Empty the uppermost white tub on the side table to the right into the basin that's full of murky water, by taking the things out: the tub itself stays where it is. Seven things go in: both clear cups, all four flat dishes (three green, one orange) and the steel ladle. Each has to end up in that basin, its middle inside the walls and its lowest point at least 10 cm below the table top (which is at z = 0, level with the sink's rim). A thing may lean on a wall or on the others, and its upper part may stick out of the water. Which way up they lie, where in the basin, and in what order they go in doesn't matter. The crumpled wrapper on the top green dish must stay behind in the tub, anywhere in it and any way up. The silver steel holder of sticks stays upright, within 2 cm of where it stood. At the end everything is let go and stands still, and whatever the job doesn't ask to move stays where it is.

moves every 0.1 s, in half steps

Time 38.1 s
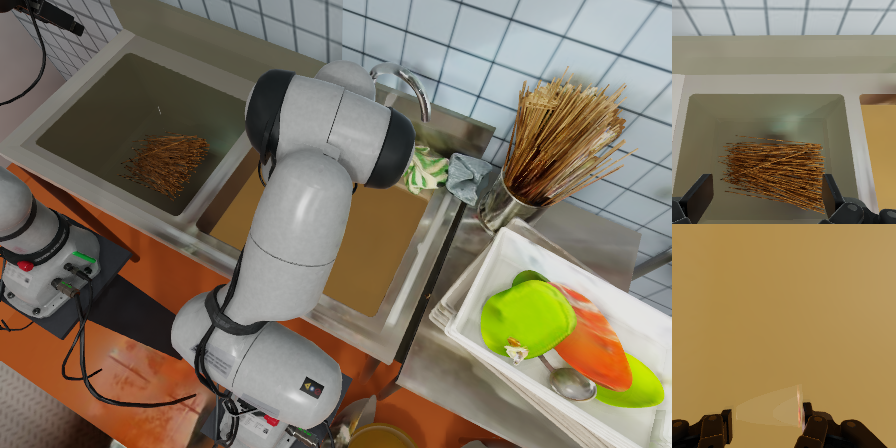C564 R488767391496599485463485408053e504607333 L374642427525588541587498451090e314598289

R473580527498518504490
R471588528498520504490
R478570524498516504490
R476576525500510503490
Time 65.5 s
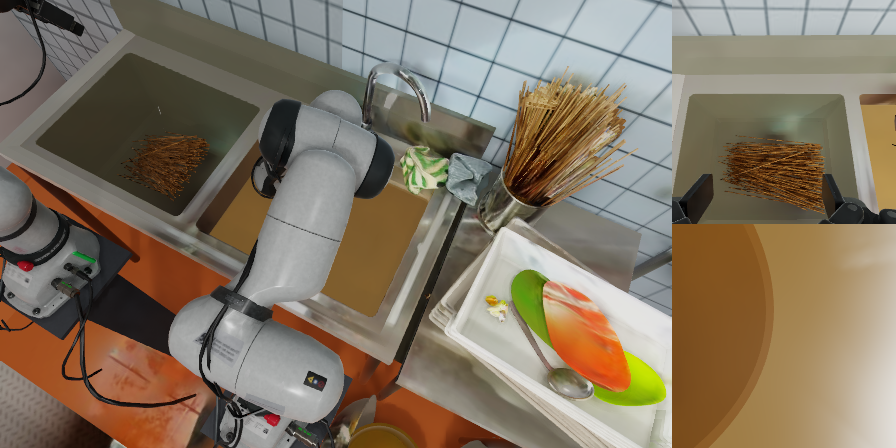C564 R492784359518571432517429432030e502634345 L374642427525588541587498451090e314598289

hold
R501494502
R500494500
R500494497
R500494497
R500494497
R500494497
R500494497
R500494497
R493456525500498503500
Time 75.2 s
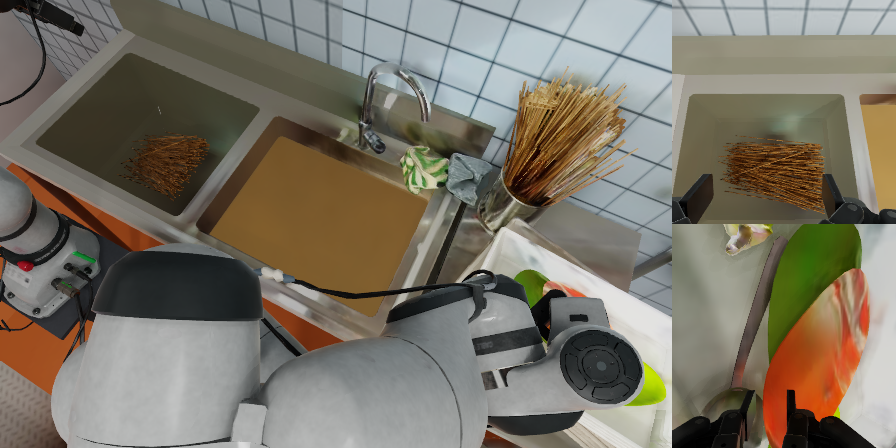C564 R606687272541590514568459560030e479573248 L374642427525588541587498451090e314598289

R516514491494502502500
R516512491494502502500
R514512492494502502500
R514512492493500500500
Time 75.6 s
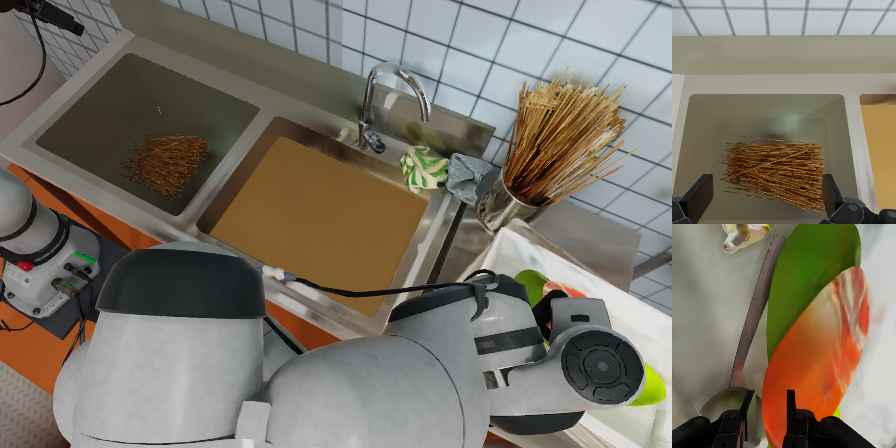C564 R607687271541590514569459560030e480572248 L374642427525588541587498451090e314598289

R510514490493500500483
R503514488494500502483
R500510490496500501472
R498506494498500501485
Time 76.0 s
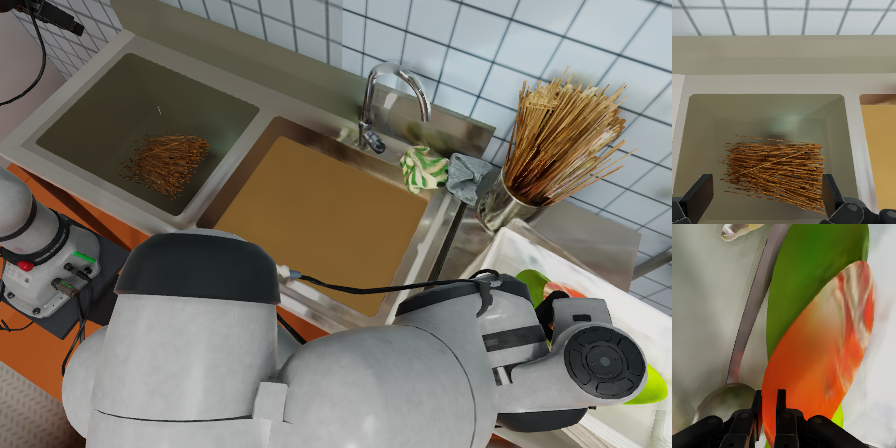C564 R608688271541590512569461561015e481572250 L374642427525588541587498451090e314598289

R495506494498500501486
R496506495498500501486
R495506496
R495508496
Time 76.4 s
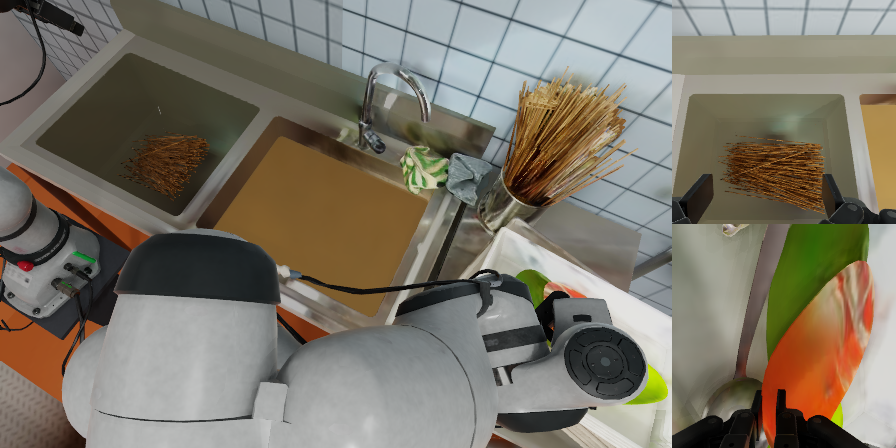C564 R608688270541590512568461561014e481572250 L374642427525588541587498451090e314598289

R495508496
R495508496
R495508496
R501490502
R506474505
R515458511
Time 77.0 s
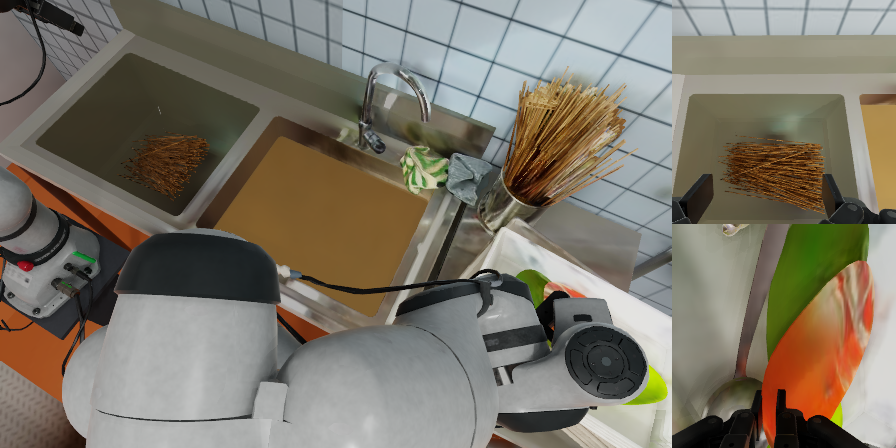C564 R608688270541590512568461561014e481572250 L374642427525588541587498451090e314598289

R522442516
R534424527
R544410540
R541390547
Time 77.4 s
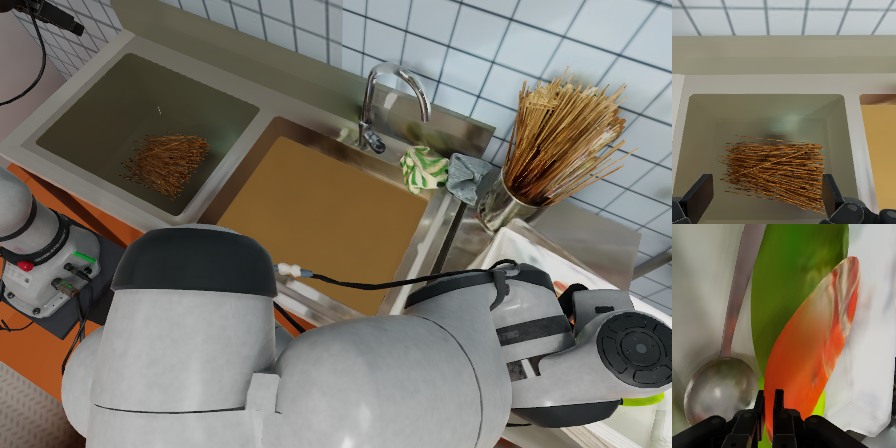C564 R613680271540591509568463563009e481572251 L374642427525588541587498451090e314598289

R535376551506504498489
R519362543507504500492
R502350530508504501494
R492378516510504500500
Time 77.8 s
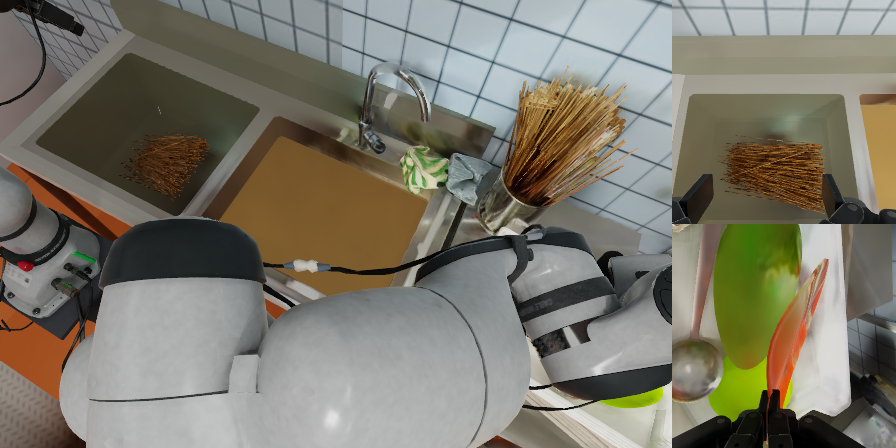C564 R618666276539592508569465564004e481572252 L374642427525588541587498451090e314598289

R486406505510504497500
R483438500510502497500
R481458501510502497496
R482464503509502499496
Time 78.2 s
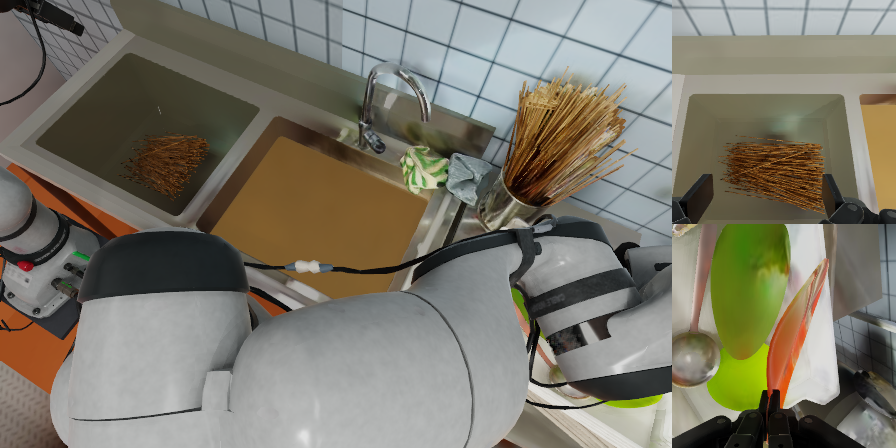C564 R618661276539591509569464563004e478572250 L374642427525588541587498451090e314598289

R484464505508502497496
R484466505508502497496
R488470504508502497496
R490480503506502498496
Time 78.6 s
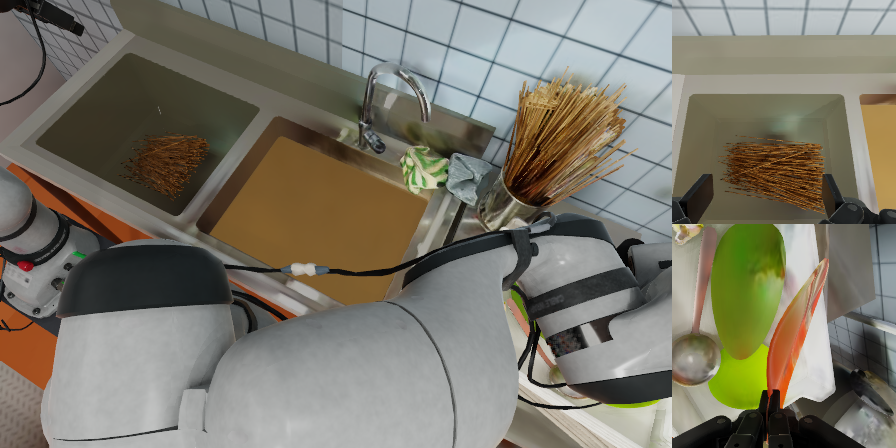C564 R617657277540591510569463562004e476572249 L374642427525588541587498451090e314598289

R493492500
hold
R501506502
R503508500
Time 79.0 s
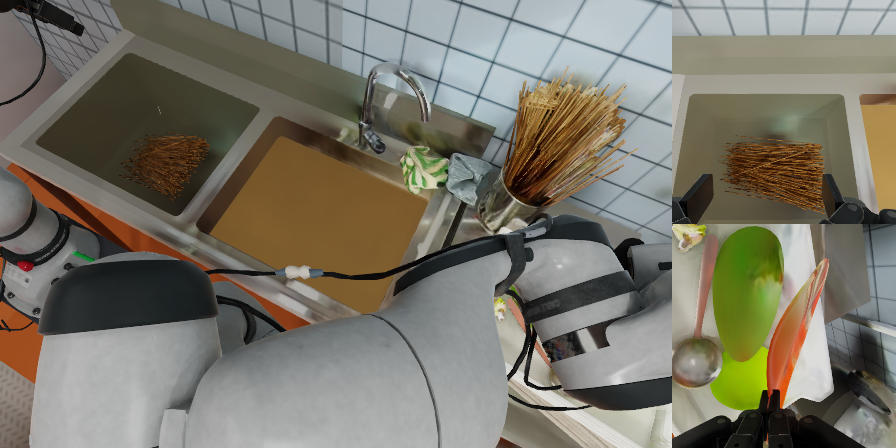C564 R615656277540591513569461561004e474573246 L374642427525588541587498451090e314598289

R506504501
R506502498
R508502497
R508502497
R508502497
R508502497
R486496515497506500496
R462490533496514501496
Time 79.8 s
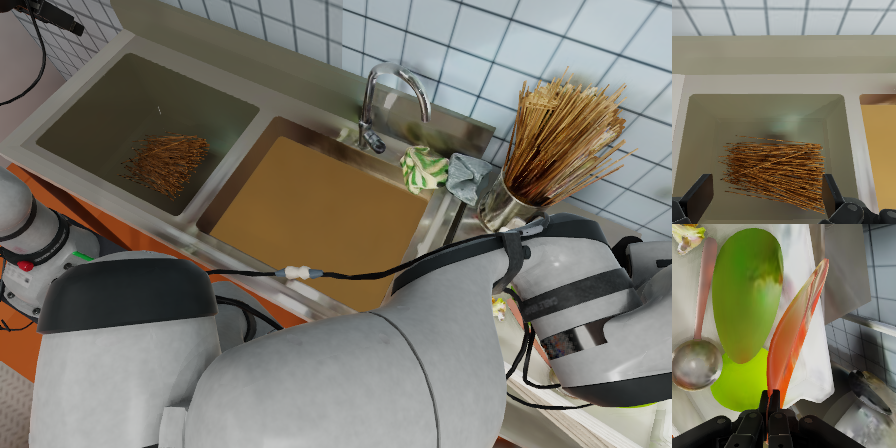C564 R615656277540591512570461560004e474573247 L374642427525588541587498451090e314598289

R439484549497520502496
R439486545500516503496
R427480543500516503496
R418476540502516503496
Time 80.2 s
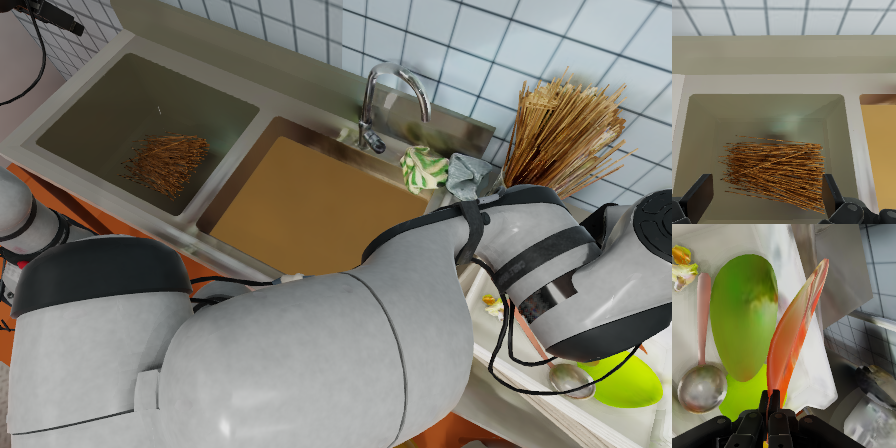C564 R609655286540591505577463553004e469572250 L374642427525588541587498451090e314598289

R409472544502520503496
R420474536501514502496
R419474535501516502496
R417476536500518503496
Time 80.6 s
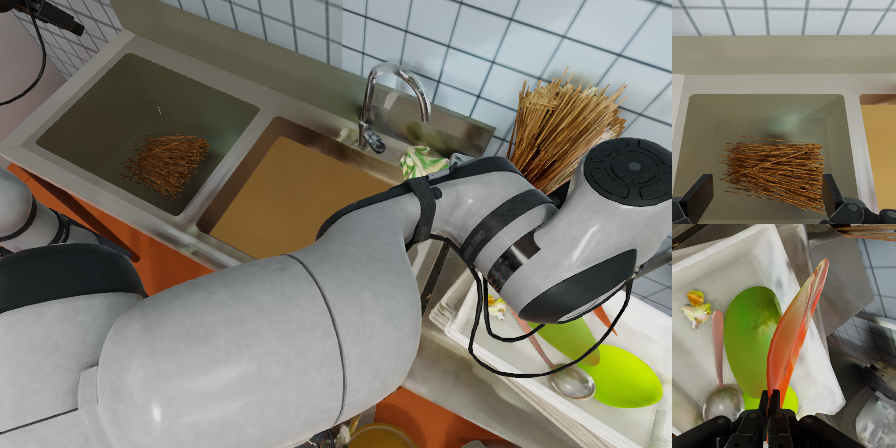C564 R599652294539592502582464545004e463574249 L374642427525588541587498451090e314598289

R411476540498520501496
R425480533498516501496
R425480533499518498496
R422482532500520500496
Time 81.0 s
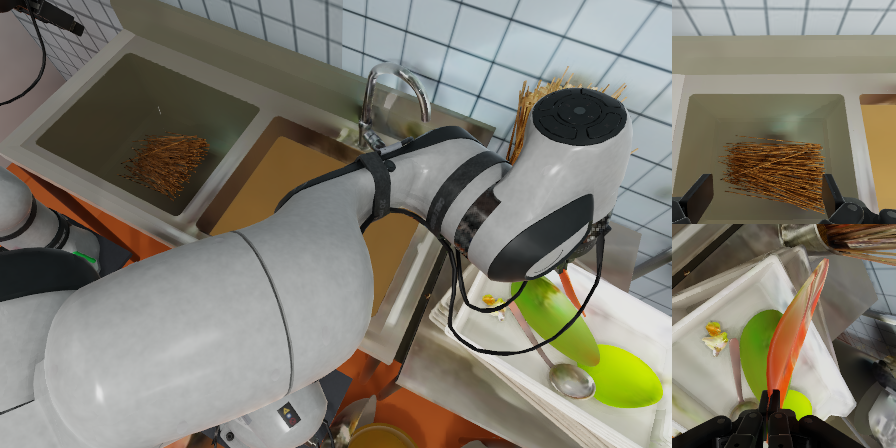C564 R590649301539592498585465538004e458575249 L374642427525588541587498451090e314598289

R415480537498522501496
R428482530498516501496
R425486533500518500496
R422490535500520500496
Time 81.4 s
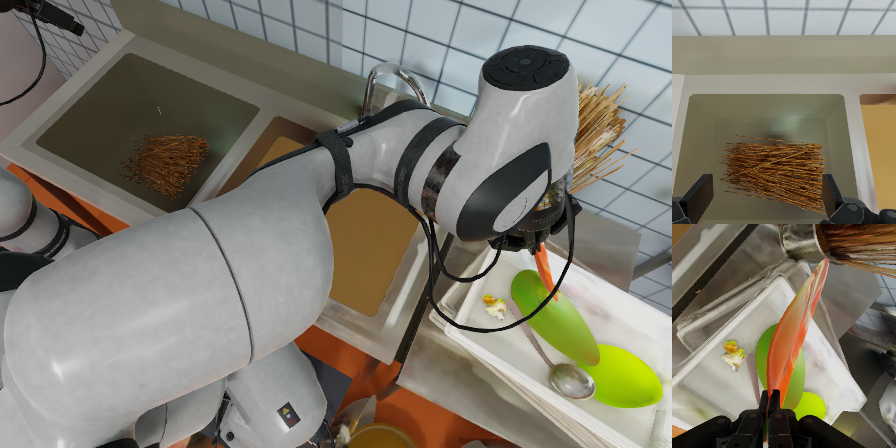C564 R581647308539592493589465530004e453576250 L374642427525588541587498451090e314598289

R412494542501524502496
R423496537503518500496
R421500538504520502496
R418504537504522502496
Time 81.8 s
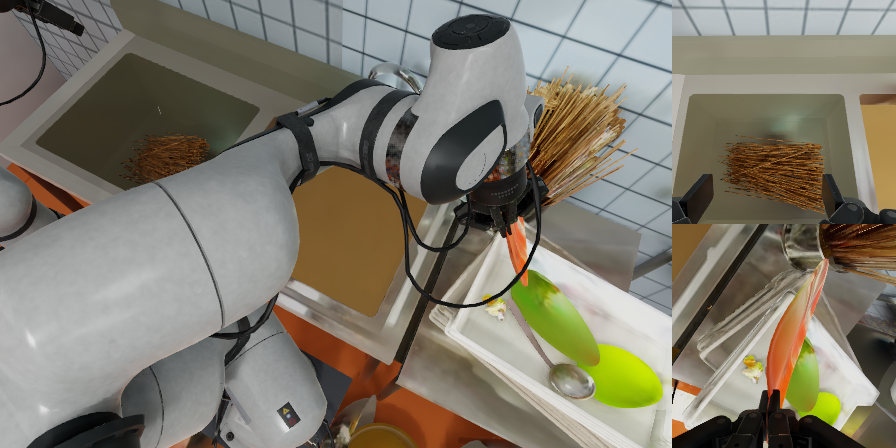C564 R572647315539591487591464520004e450576251 L374642427525588541587498451090e314598289

R410508543504526502496
R424506535503520500496
R423512537503520500496
R422518535503522500496
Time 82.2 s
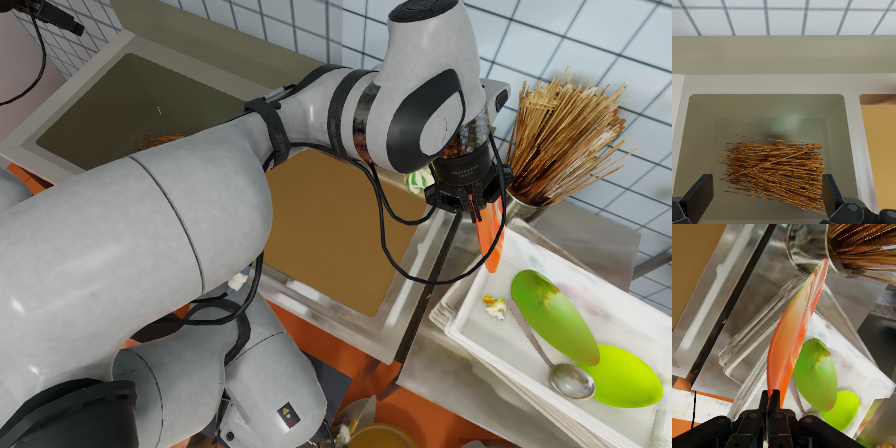C564 R561650323539590482592462508004e448577253 L374642427525588541587498451090e314598289

R414524538503526500496
R426520531501520502496
R428526533501520502496
R429534535501522502496
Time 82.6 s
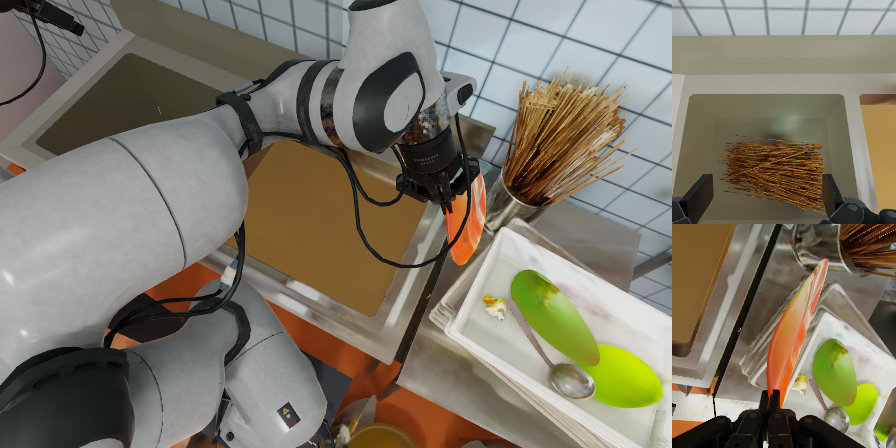C564 R551653329539589477591459497004e446577255 L374642427525588541587498451090e314598289

R423542541501526502496
R437538536501520504496
R438546538501520504496
R438554538501522504496
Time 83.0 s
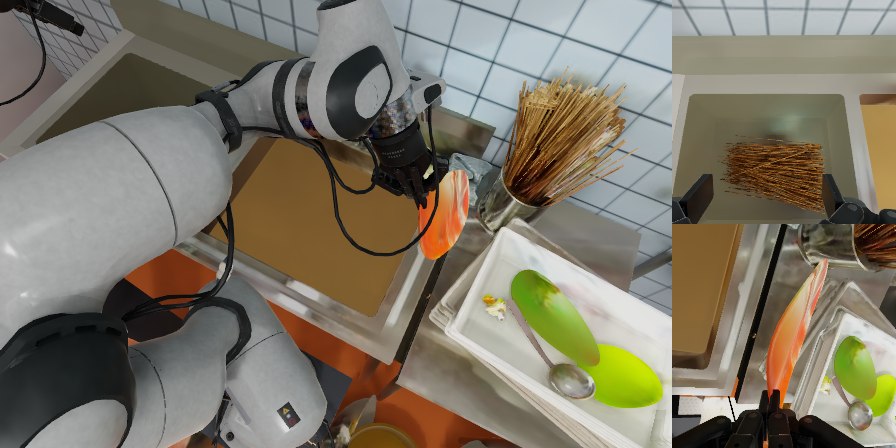C564 R542659334539588473589457487004e446577258 L374642427525588541587498451090e314598289

R433562541500526503496
R443552534498520504496
R444556531498520504496
R445560530498522504496
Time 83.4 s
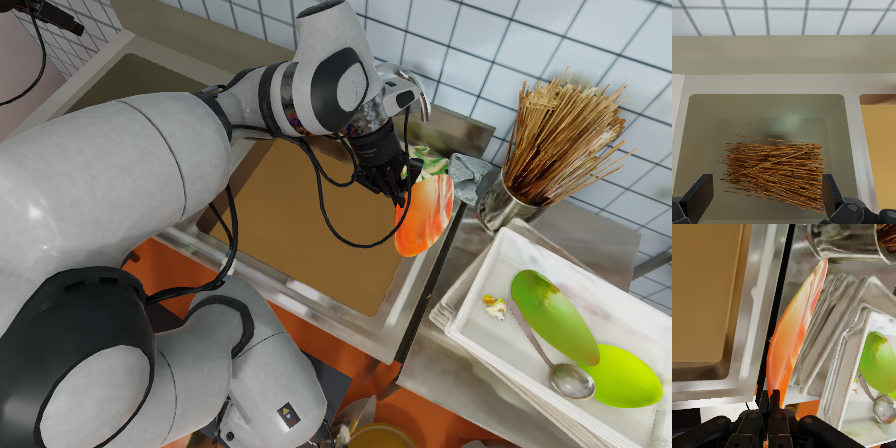C564 R535667339539587469586454479004e448575262 L374642427525588541587498451090e314598289

R443568534500526503496
R452556530498520504496
R454560531500520503496
R453564534501520504496
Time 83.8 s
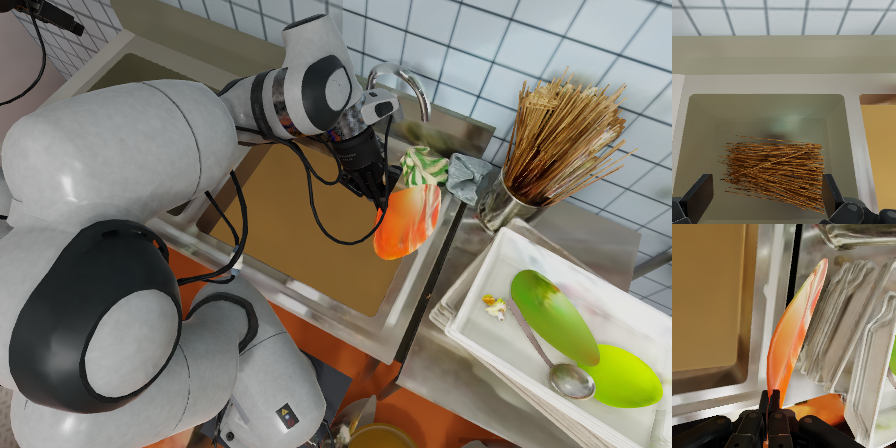C564 R528677342538585463582451470004e452574268 L374642427525588541587498451090e314598289

R449572539501522502496
R457560536501518504496
R458564538500518503496
R459566539498520501496
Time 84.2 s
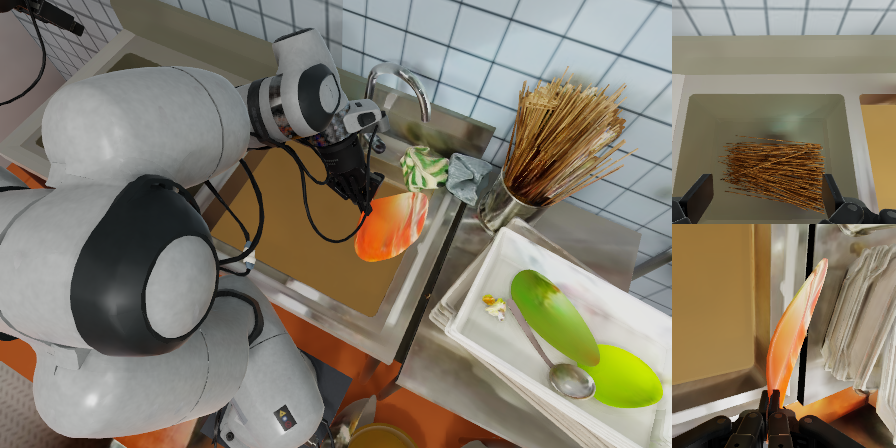C564 R521686345536584460578449463004e457572274 L374642427525588541587498451090e314598289

R458574541499522498496
R465562538500516500496
R464568536498516501496
R466572535497518500496
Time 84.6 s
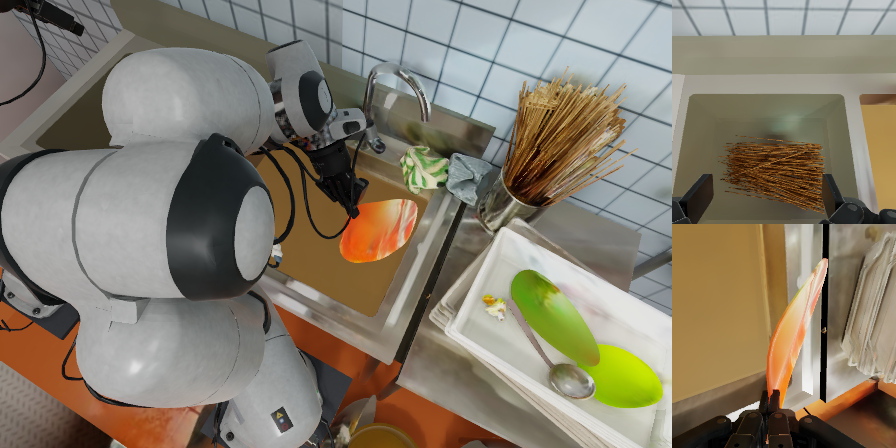C564 R515697348535583456571446455004e468571283 L374642427525588541587498451090e314598289

R463580534498520497496
R465570530497518500496
R463574527496518501496
R463576524494520499496
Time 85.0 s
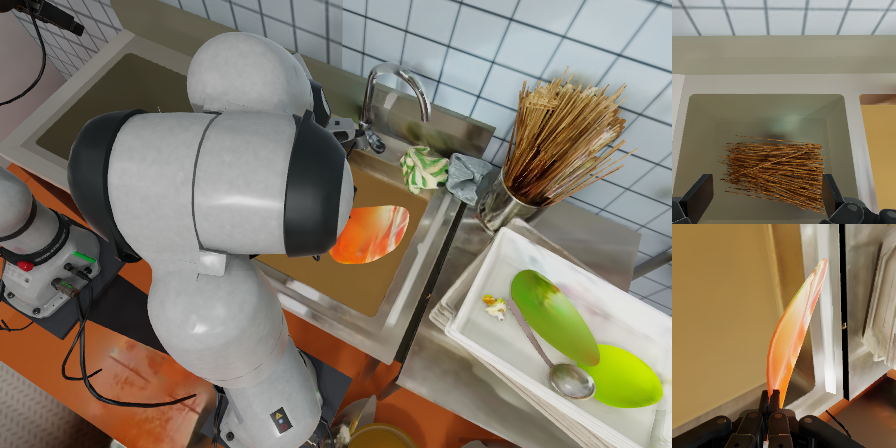C564 R511706351534582454566445449004e481573291 L374642427525588541587498451090e314598289

R459582522492522496496
R461570518490518497496
R462576515490518497496
R466580515491518494496
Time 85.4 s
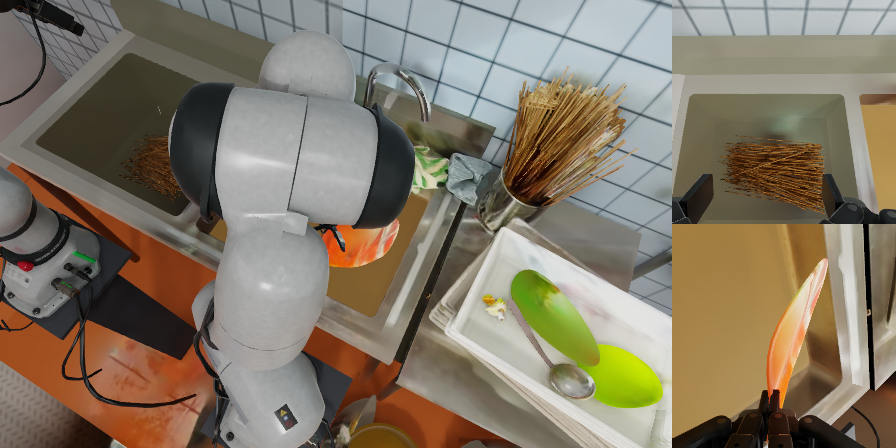C564 R505718354531581450558443442004e497580303 L374642427525588541587498451090e314598289

R467586512490520490496
R473570507489514491496
R472576506489514491496
R475580506490516490496
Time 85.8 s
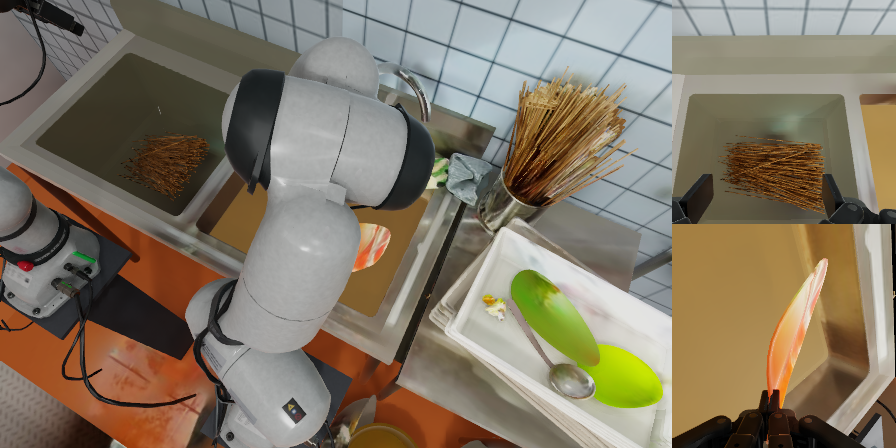C564 R500730355529579446550440438004e504588313 L374642427525588541587498451090e314598289

R475586506489518488496
R480572503489514488496
R480578500489514488496
R480582497489514485496
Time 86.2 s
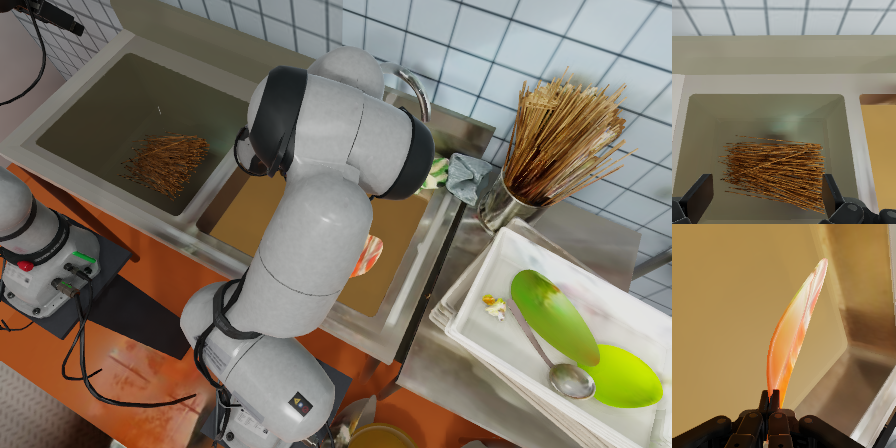C564 R496741356527577442541436435004e507598323 L374642427525588541587498451090e314598289

R480590497489516485496
R485576496491512487496
R484580495492510489496
R485584493492508489496
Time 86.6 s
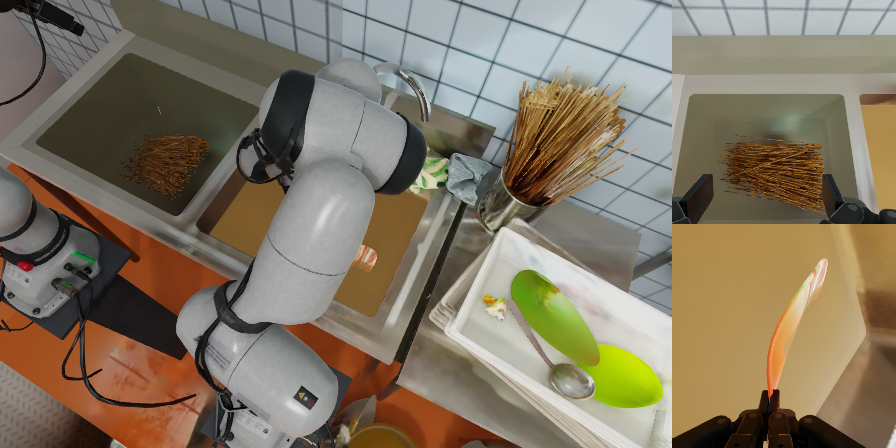C564 R493752355526574438532433433004e508608331 L374642427525588541587498451090e314598289

R484592492492508489496
R486580495493506490496
R486582495495502494496
R489578495496500495496
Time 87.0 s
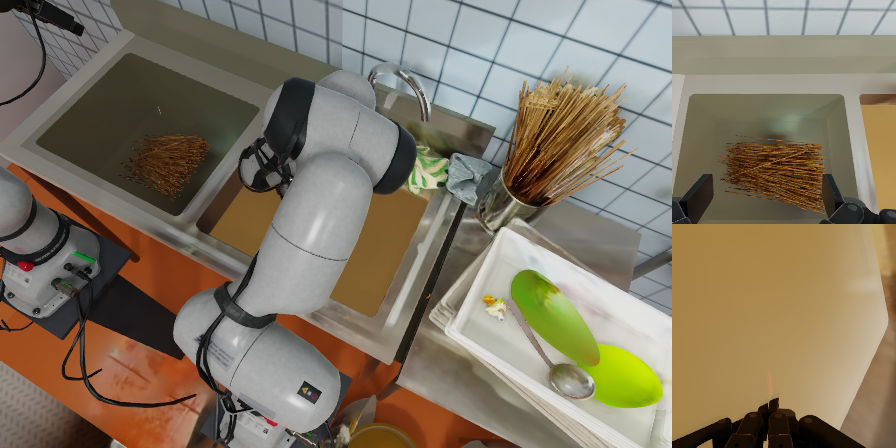C564 R490764355526572435527431433004e507617337 L374642427525588541587498451090e314598289

R491572494
R494564492496496495496
R495554494498496497496
R495546494498496497496
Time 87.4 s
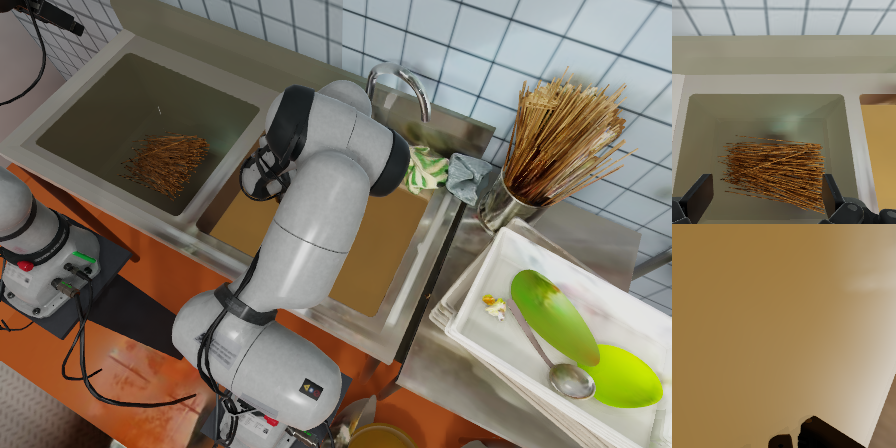C564 R488772354525572435527430433004e506624340 L374642427525588541587498451090e314598289

R499532496498496497496
R504526495496496495496
R506524495496496495496
R506524495496496495496
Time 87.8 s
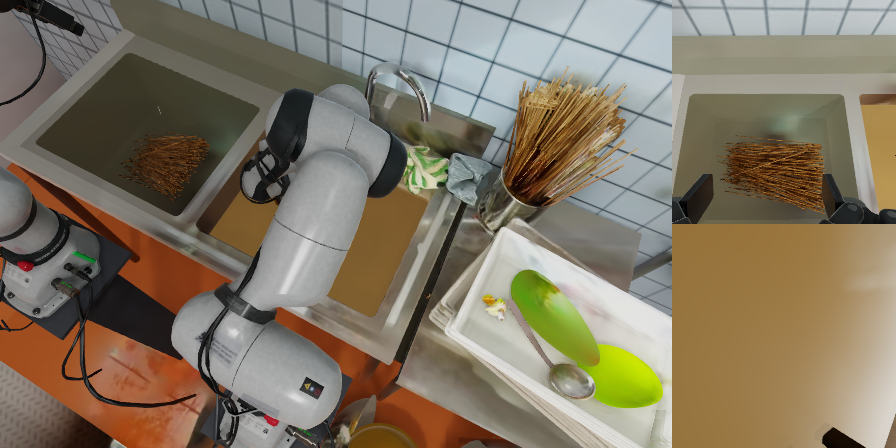C564 R487776354525572435527430433004e506627342 L374642427525588541587498451090e314598289

R506528495498496497496
R505528494498496497496
R507524492498496497526
R507518492498496497526
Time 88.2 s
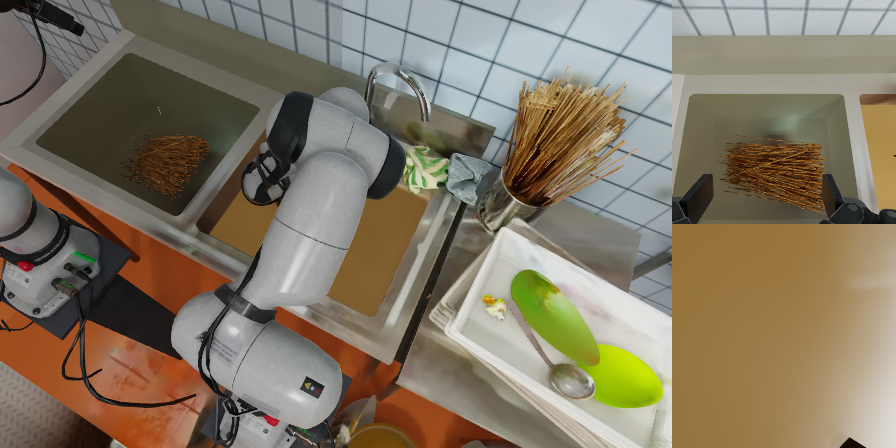C564 R488778354525572435527430433010e506629342 L374642427525588541587498451090e314598289

R505514494498494497526
R506512495498494497513
R505512494498494497500
R505512494498496497500
